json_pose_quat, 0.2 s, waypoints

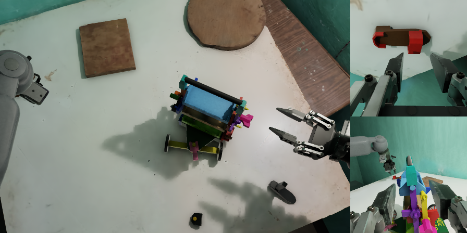R 426 -70 252, 38 93 0, 93 -38 1, 48. L 553 642 59, 27 44 -86, -90 43 -7, 37. Camera 183 140 922, 33 2 -94, 6 -100 0
{"right": {"position": [0.426, -0.070, 0.252], "rotation": [0.392, -0.583, -0.399, -0.590], "gripper": 0.048}, "left": {"position": [0.553, 0.642, 0.059], "rotation": [0.241, -0.521, 0.811, 0.115], "gripper": 0.037}}

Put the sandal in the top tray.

{"right": {"rotation": [0.392, -0.583, -0.398, -0.590]}, "left": {"position": [0.556, 0.645, 0.049], "rotation": [0.240, -0.521, 0.811, 0.114]}}
